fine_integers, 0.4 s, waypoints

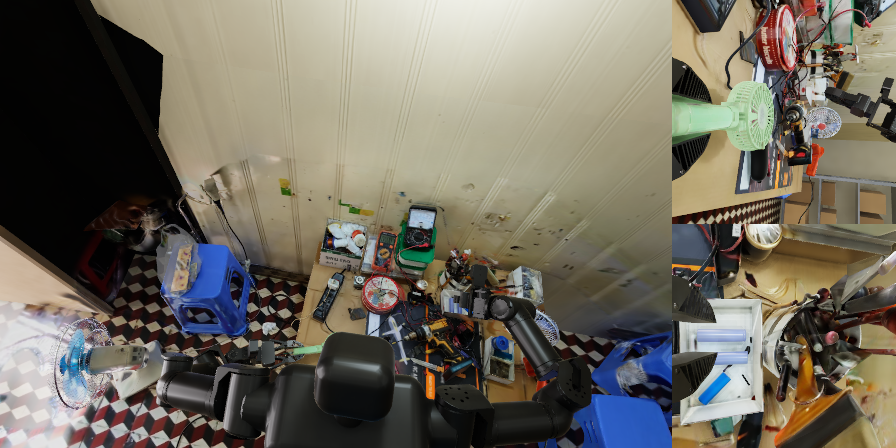R 466 -415 141, 41 -2 -91, -5 -100 0, 24. L 234 166 69, 23 -96 -15, -97 -24 0, 25. Camera -89 41 1435, 54 3 -84, 10 -99 3
46621,-41458,14112,30627,-837,6520,2430,23431,16578,6911,15079,-11818,12937,2465

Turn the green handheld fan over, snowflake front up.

46619,-41445,14125,30624,-836,6519,2470,21032,16257,11796,16180,-12692,14849,0
